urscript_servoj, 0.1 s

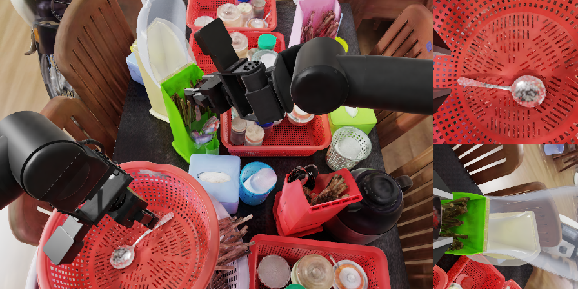R joints -86 -43 93 -102 -105 26 -37, 578 -63 316, 68 34 -65, 45 -89 1, 43. L joints -87 43 -92 -102 -78 -72 -8, 375 111 217, -5 -29 -96, 82 53 -20, 38. Camera 142 35 880, 46 -14 -88, -30 -95 0
servoj([-1.5039, -0.7587, 1.6200, -1.7802, -1.8315, 0.4598, -0.6383]) # right
rq_move(151) # right
servoj([-1.5141, 0.7435, -1.6126, -1.7889, -1.3603, -1.2539, -0.1342]) # left
rq_move(163) # left

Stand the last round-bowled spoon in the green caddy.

rq_move(180) # right
servoj([-1.5532, 0.6555, -1.6714, -1.7535, -1.4418, -1.3595, -0.1096]) # left
rq_move(160) # left
